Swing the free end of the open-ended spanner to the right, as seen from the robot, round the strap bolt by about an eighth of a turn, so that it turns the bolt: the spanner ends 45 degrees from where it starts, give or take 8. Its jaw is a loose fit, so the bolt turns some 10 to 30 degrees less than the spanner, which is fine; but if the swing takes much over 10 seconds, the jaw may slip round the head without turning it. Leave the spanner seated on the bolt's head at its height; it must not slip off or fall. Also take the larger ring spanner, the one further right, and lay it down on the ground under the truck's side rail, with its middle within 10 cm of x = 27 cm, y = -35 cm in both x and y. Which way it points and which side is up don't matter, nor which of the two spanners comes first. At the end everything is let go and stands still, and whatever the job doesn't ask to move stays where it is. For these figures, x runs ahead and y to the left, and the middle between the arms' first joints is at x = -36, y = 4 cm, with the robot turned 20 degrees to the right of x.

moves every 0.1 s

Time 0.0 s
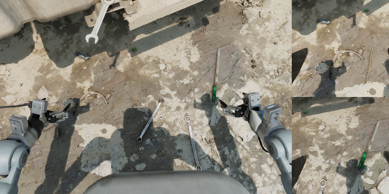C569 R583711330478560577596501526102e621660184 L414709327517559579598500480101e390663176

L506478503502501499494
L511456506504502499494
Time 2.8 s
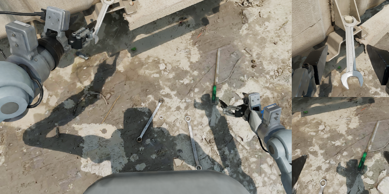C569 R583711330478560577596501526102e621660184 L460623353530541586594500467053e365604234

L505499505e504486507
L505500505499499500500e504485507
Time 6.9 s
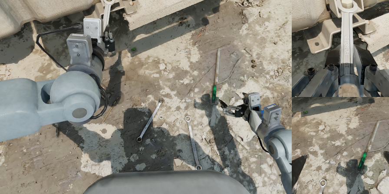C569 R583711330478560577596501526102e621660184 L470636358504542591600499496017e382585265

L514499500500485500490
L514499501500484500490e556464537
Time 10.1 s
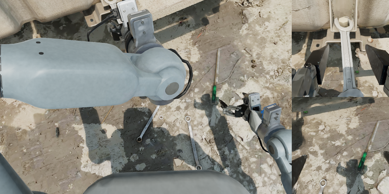C569 R583711330478560577596501526102e621660184 L479627360467542584593499537049e427553276

L485482490500516500500
L484483489500517500500
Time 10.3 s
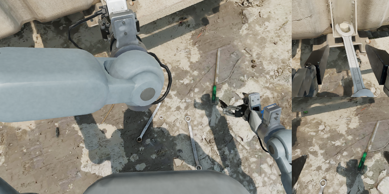C569 R583711330478560577596501526102e621660184 L476622358480542588597499523049e412555268

L481484488500517500500
L481485488500517500500
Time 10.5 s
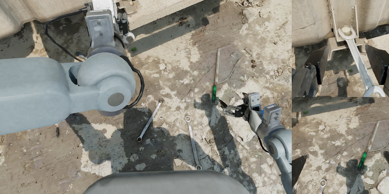C569 R583711330478560577596501526102e621660184 L472618356491542590600500510049e399559260

L488491492500510500500
L496497496e487509494
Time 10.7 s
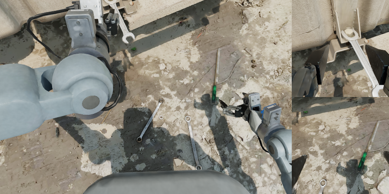C569 R583711330478560577596501526102e621660184 L470617355496542591600499505049e391562255

L502500498e498503502
hold
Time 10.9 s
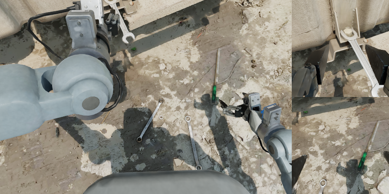C569 R583711330478560577596501526102e621660184 L470617355496542591600499505049e391562255

hold
hold
R495513493498501500492
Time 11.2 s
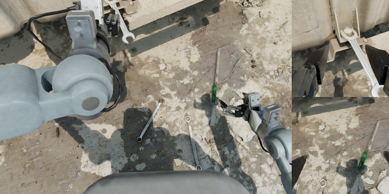C569 R583712330479561577597501526101e620660184 L470617355496542591600499505049e391563255

R491525486497502499492
R486531482496501499494e507487499
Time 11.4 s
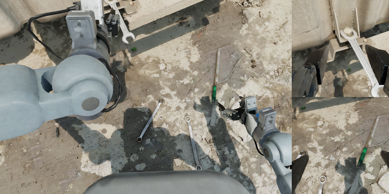C569 R581717328481562576597500524096e620660183 L470617355496542591600499504049e391563255

R485531482496501500491e512483502
R486533481495501499492
